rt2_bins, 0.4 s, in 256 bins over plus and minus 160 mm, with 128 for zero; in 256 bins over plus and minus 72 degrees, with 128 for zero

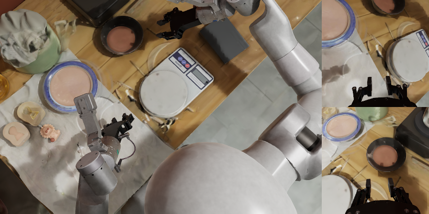R 452 -290 153, 54 56 -62, 71 -70 -2, 34. L 339 -14 120, 41 -49 -77, -39 -86 34, 28. Camera 110 40 1067, 18 -17 -97, -69 -73 0

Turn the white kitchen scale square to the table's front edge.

0 126 134 110 120 135 142 164 103 89 119 127 136 128 181
